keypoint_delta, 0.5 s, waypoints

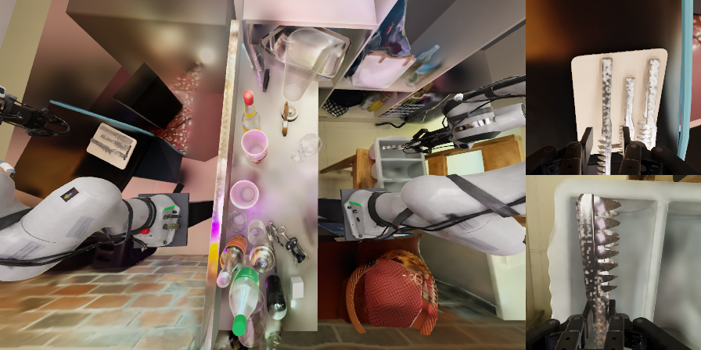R 848 775 276, -9 100 2, 6 2 -100, 21. L -963 724 316, 20 98 -8, 42 -1 91, 36. Camera 905, 3 99 14, 100 -3 0

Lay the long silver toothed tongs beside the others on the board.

R499469497500501474497499516 L525468483500501500495500492
